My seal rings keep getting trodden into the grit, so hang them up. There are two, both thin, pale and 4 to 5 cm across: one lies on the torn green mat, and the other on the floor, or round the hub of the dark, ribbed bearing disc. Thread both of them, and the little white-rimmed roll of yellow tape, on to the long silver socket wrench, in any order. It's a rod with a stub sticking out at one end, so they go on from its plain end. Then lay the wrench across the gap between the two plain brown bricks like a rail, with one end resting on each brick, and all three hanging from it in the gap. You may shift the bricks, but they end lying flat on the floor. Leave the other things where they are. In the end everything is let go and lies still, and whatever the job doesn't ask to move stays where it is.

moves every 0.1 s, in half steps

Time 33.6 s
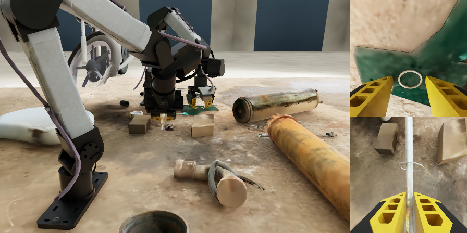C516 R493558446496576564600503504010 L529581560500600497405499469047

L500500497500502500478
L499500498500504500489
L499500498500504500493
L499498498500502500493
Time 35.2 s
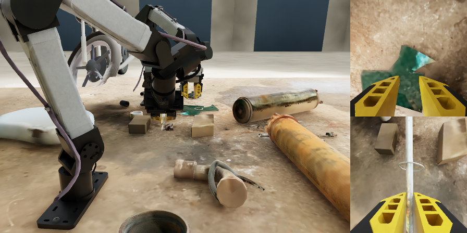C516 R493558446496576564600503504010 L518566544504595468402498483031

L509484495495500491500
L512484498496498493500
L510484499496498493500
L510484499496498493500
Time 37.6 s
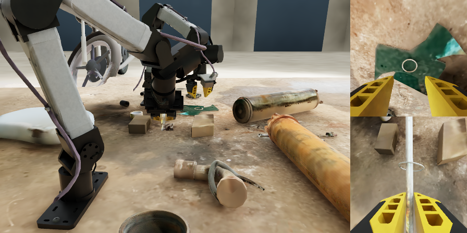C516 R493558446496576564600503504010 L529568556503600494409501458050

L507498505
L503500503
hold
hold
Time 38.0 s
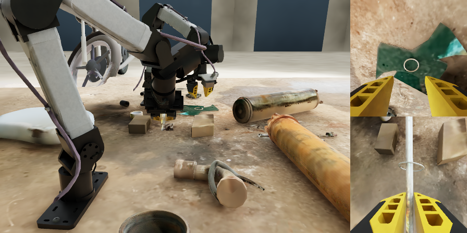C516 R493558446496576564600503504010 L529568556504600495410502457050

hold
L496516501501502502500
L491532502501502504500
L488548505504502507500
L484556509505502509500
L478550511505502509500
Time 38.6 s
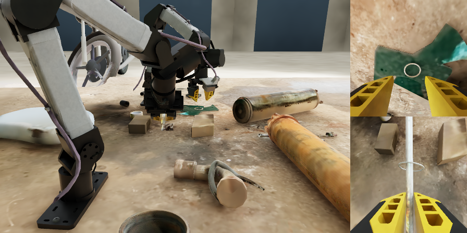C516 R493558446496576564600503504010 L530572556503600496410501457050

L479544510504502507500
L481538508502502506500
L481538508504502507500
L479538510504502507500
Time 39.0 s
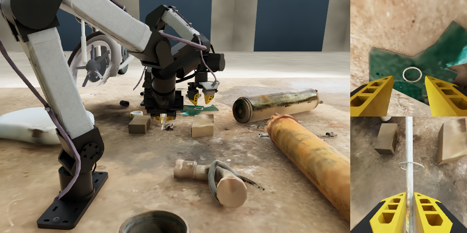C516 R493558446496576564600503504010 L530576556502600497410501457050

L479534510502502506500
L479534510502502506500
L479534510502502506500
L479532510502502506500
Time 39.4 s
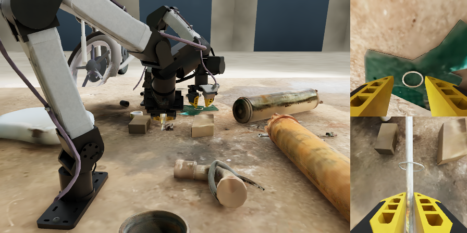C516 R493558446496576564600503504010 L530579556502600497410501457050

L479524510502502506500
L479520510502502506500
L481518508502502506500
L481518508502502506500
L481516508502502506500
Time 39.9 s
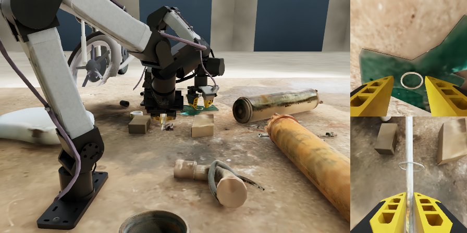C516 R493558446496576564600503504010 L529581557501600497410500457050

L484512506
L491506502
L494504500
L494504500
L494504500
L494502500
L494502500
L494502500
L496502501
L496502501
L496502501
L496502501
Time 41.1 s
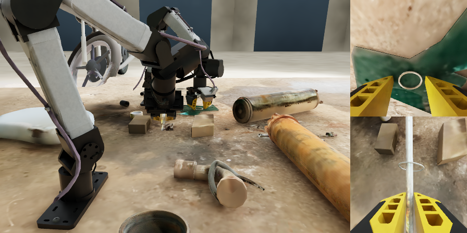C516 R493558446496576564600503504010 L528582557500600498410500457050

L496502501
L497502500
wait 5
L497502500500502500480
L497502500500504500480
L496502501501502502489
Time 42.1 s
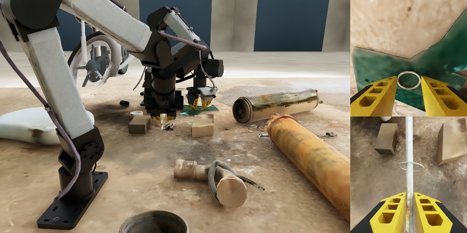C516 R493558446496576564600503504010 L528582557501600498409500458037

L497502503501498502494
L500502500500498500494
L500502500500498500494
L498500501500500500504
hold
L500494500499498498500
L503488497496498495500
L506478495494498492500
L510470494494500490500
L515458490490500485500
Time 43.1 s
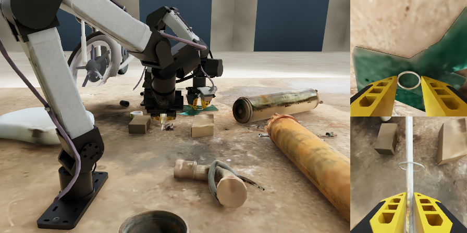C516 R493558446496576565600503504010 L528581557501600497409499458037

L521444488488500479500
L528428484485498473500
L535416483483498467500
L528408477478502471500
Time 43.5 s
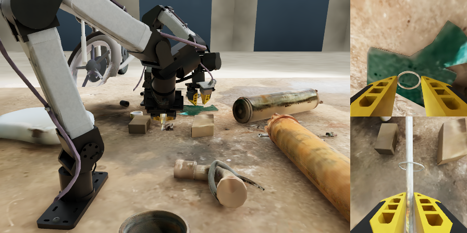C516 R493558446496576565600503504010 L528575556508599490409503458037

L515404469472506474500
L493402451464512476500
L475402433458516475500
L459414427456518479500
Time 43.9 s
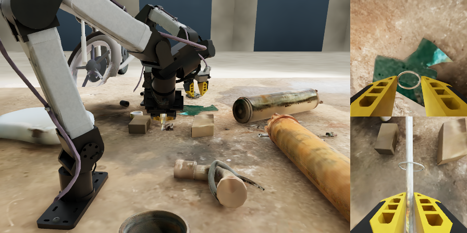C516 R493558446496576565600503504010 L524564549514595473407504464037

L457424427458516481500
L467438442464510486500
L464442442466508487500
L461442439463508487500
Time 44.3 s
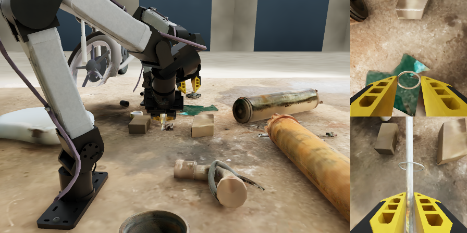C516 R493558446496576565600503504010 L516559540514588456404502473037

L466444445467506489500
L464444444465506490500
L461446439463506490500
L463448447467504491500
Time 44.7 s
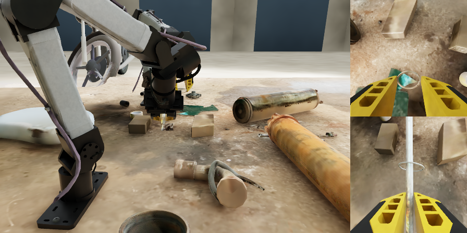C516 R493558446496576565600503504010 L509556532513581443402502480037

L462448446465504493500
L461448439461506494500
L465450446466504494500
L464452444466504497500
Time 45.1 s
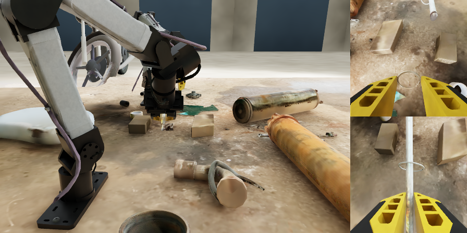C516 R493558446496576565600503504010 L499553522509570429401501489037

L461450436462506495500
L468454443466504497500
L475464445470504499500
L485470445472502500500
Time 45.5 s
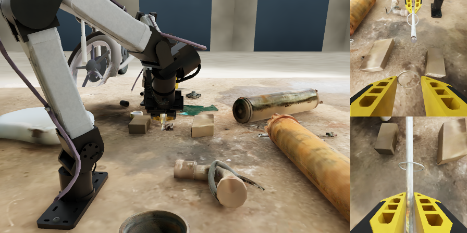C516 R493558446496576565600503504010 L493551512504556417400501495037

L486472446474504501500
L488472455480502501500
L494470468484500500500
L502468472487496500500
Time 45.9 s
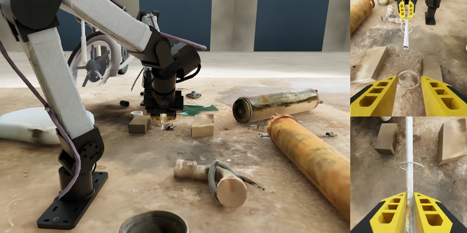C516 R493558446496576565600503504010 L490552506500551414400499499037

L508468469489496499500
L510466468489494496500
L510460465488494495500
L513450463485494494500
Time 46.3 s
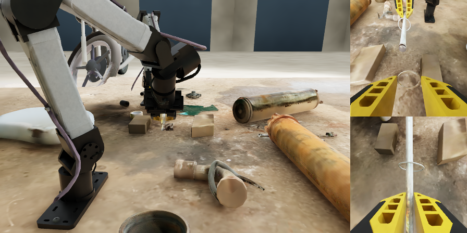C516 R493558446496576565600503504010 L489555505498552415400497501037

L517448462485492494500
L519442458485492494500
L521436459484492493500
L522430461482492491500
